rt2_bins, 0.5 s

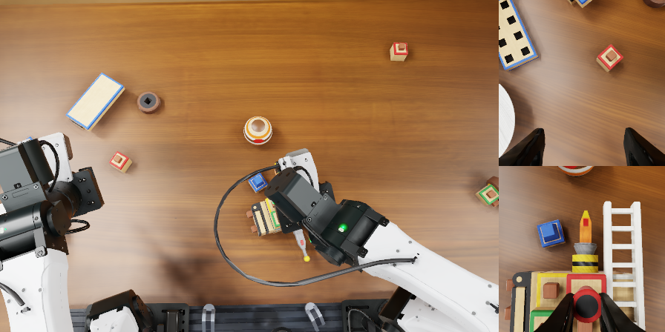R 227 -56 124, 49 13 -86, 27 -96 1, 18. L 231 328 193, 47 14 -87, 28 -96 0, 52. Camera 33 30 903, 31 0 -95, -2 -100 0

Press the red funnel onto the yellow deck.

0 129 129 127 128 128 128 243 128 128 128 128 128 128 113
